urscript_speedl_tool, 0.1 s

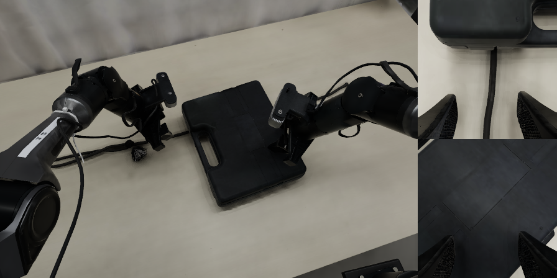R 154 557 302, -41 89 21, 39 -3 92, 55. L -108 596 348, 35 92 18, 39 3 -92, 52. Camera 656, 0 89 47, 100 0 0

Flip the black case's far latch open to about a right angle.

speedl(in_tool([0.000, 0.000, 0.000, 0.00, 0.00, 0.00]), a=5) # right
rq_move(114) # right
speedl(in_tool([-0.003, 0.001, -0.004, 0.02, 0.02, -0.01]), a=5) # left
rq_move(124) # left
